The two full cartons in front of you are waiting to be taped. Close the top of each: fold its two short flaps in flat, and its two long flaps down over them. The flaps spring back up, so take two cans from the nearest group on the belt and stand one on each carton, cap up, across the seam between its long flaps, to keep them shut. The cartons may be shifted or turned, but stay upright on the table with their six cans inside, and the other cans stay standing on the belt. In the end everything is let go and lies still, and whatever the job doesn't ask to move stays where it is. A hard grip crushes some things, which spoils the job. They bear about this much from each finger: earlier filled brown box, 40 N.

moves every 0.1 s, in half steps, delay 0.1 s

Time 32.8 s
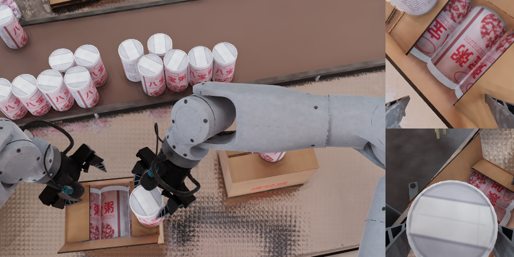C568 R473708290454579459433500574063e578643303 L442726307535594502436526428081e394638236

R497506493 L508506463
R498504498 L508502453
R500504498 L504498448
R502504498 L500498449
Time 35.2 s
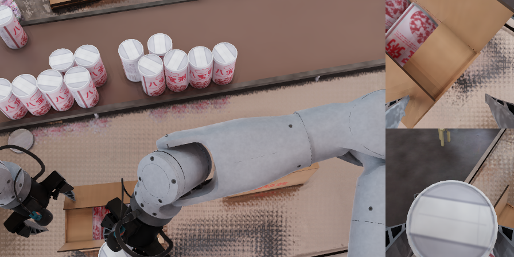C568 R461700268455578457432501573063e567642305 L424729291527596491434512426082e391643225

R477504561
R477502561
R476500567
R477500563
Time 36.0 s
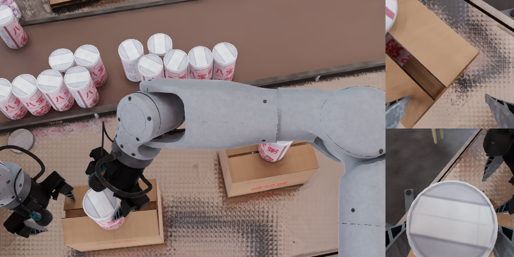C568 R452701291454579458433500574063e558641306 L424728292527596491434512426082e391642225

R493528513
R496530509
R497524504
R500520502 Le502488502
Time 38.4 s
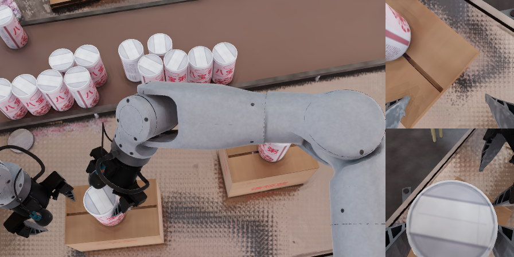C568 R451710293454578458432500574064e555645306 L424728292527596491434512426082e392640226

R502502502500500500517
hold
hold
hold
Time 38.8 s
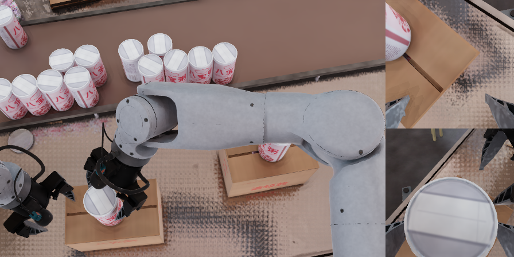C568 R451711293455579458432500574081e556644306 L424728292527596491434512426082e392640225

hold
R516472513 L489478502
R531446529 L478458506
R537426540 L469446512
R536424542 L467442514
R530418535 L467440514
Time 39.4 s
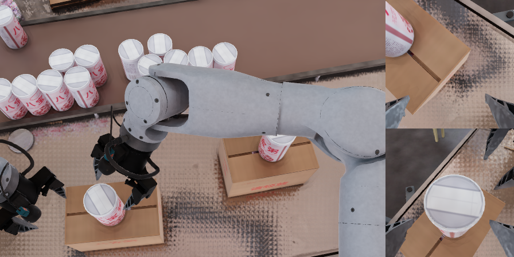C568 R458699298455579457432501573081e561639305 L420719293527596490433511426082e392639224

R523414527 L465440513
R512412519 L467442514
R507412514 L469444514e510462502
R503446507 L482466509e508468502
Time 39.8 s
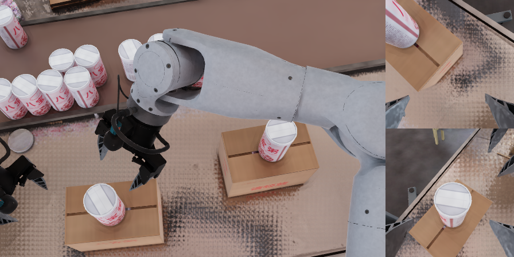C568 R462682302455578457432501573081e564633304 L414707295528596491434512426082e392637223

R499482504 L487488503
hold
hold
hold
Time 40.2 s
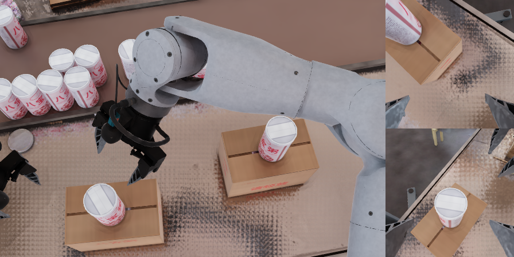C568 R462679303454579458432500573081e564631303 L413706295527596491434512426082e393634224

hold
hold
hold
hold
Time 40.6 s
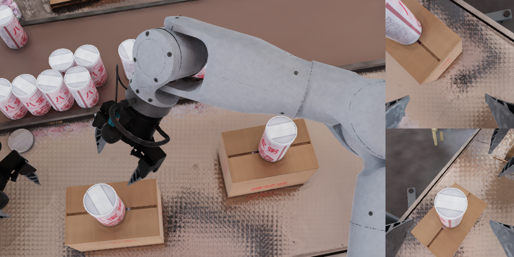C568 R462679303454579458432500574081e564631303 L412706295527596492434512426082e393634224

hold
hold
hold
hold
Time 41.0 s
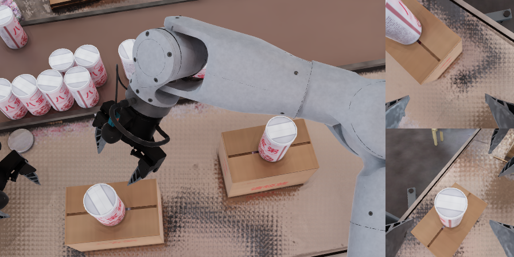C568 R462679303454579458432500574081e564631303 L412706295527596492434512426082e393634224

hold
hold
hold
hold
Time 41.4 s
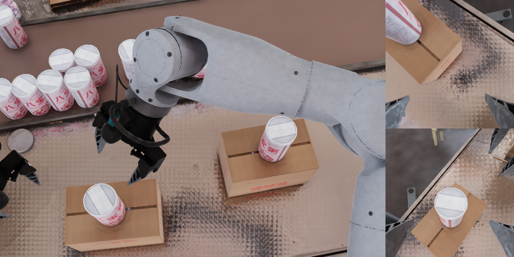C568 R462679303454579458432500574081e564631303 L412706295527596492434512426082e393634224

done
